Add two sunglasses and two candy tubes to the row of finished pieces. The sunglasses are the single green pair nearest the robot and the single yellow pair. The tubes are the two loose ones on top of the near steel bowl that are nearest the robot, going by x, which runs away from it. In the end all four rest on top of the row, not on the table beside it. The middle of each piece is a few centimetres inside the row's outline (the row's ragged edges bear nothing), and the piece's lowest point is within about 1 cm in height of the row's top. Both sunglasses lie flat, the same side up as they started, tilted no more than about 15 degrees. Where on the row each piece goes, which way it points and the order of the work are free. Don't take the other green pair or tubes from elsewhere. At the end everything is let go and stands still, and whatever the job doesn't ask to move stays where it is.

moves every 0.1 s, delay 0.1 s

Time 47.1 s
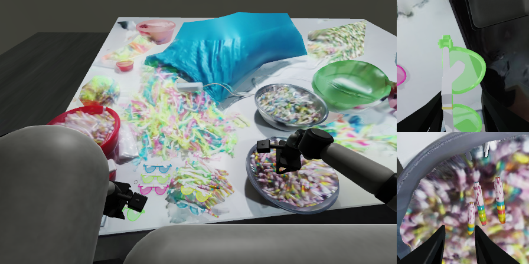C545 R571649353491600502525500597032e603573271 L438659318516599495473500404039e406546262

R529503501
R526502502
R518502501
R516503501
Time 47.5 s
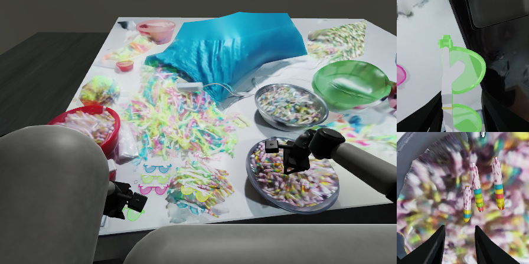C545 R578650353491600502526501597032e605572270 L438659318516599495473500404039e406546262

R516502501501502499500
R514501502
R512501501
R509501501
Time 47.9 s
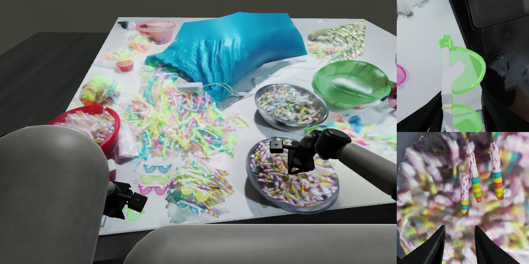C545 R582650353491600502527500596032e606572269 L438659318516599495473500404039e406546262

R511501501
R512502501
R511502501
R508501501
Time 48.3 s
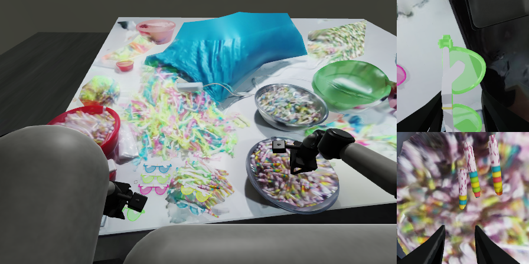C545 R585650353491600502527500596032e606571269 L438659318516599495473500404039e406546262

R505501501
R504501501
R504501501
R503500501
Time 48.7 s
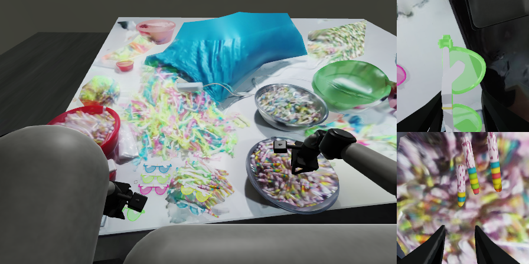C545 R585650353491600502527500596032e607571269 L438659318516599495473500404039e406546262

R503500501
R503500501
R503500501
R503500501
R502500500
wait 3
